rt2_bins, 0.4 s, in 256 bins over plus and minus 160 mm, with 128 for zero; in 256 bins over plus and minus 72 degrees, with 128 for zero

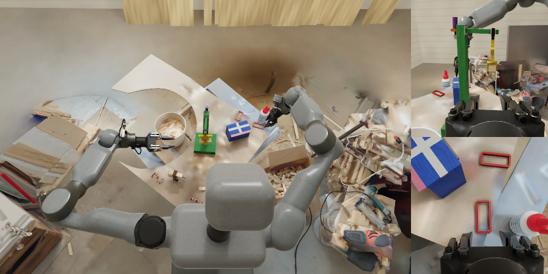R 644 -313 41, 9 26 -96, 95 -30 1, 50. L 431 200 215, 10 -97 -24, -100 -10 0, 39. Camera -119 35 1295, 47 0 -88, 0 -100 -1

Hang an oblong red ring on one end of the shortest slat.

0 130 134 106 128 127 127 113 128 128 128 128 128 128 141
